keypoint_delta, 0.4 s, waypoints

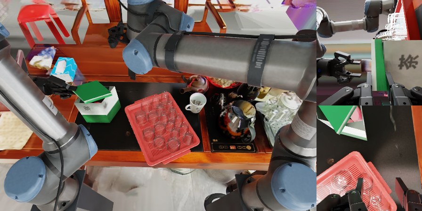R -98 518 521, -18 98 3, 17 0 99, 47. L -354 581 483, 99 0 -17, 0 100 0, 21. Camera 753, -1 82 57, 100 1 0

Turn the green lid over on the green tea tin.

R500500501499499495500499504 L499470500499480497500521503
